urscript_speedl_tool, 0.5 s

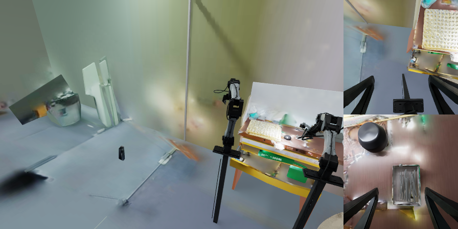R 1195 831 1324, -43 87 26, 60 6 80, 85. L 522 540 1400, 21 87 44, 90 0 -44, 98. Camera 866, 0 42 91, 100 0 0

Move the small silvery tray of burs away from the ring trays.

speedl(in_tool([0.001, 0.002, 0.025, -0.01, 0.00, -0.01]), a=5) # right
rq_move(35) # right
speedl(in_tool([0.000, 0.000, 0.000, 0.00, 0.00, 0.00]), a=5) # left
rq_move(0) # left
